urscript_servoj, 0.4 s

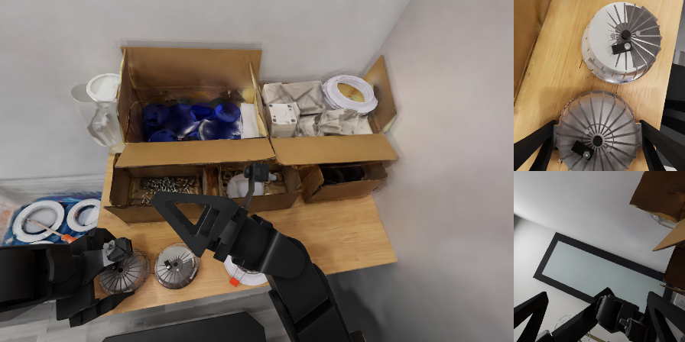R joints -6 24 10 -124 -115 -11 36, 360 -87 212, 45 85 26, 38 8 -92, 99. L joints 50 -36 -77 119 56 2 -65, 313 25 20, 11 -47 -88, -97 -25 1, 82. Camera 237 -144 503, 47 -19 -86, -14 -98 14
servoj([-0.1083, 0.4264, 0.1663, -2.1678, -2.0077, -0.1872, 0.6323]) # right
rq_move(2) # right
servoj([0.8684, -0.6249, -1.3481, 2.0712, 0.9856, 0.0305, -1.1401]) # left
rq_move(47) # left

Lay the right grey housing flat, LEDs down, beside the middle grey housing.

servoj([-0.1082, 0.4264, 0.1622, -2.1684, -2.0037, -0.1904, 0.6379]) # right
rq_move(1) # right
servoj([0.8660, -0.6272, -1.3428, 2.0677, 0.9816, 0.0283, -1.1320]) # left
rq_move(151) # left
